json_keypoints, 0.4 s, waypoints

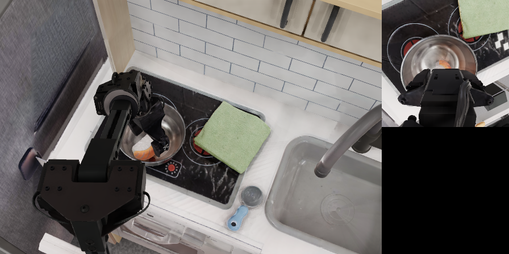R 277 100 48, -6 -16 -99, -38 -91 17, 52. Camera -13 -109 856, 38 17 -91, 41 -91 0
{"arm": {"points": [284.0, 118.8, 166.1, 290.6, 132.4, 41.7, 263.2, 67.4, 53.8]}}

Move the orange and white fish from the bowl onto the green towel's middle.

{"arm": {"points": [285.8, 119.5, 151.6, 291.3, 132.8, 27.2, 263.9, 67.8, 39.7]}}
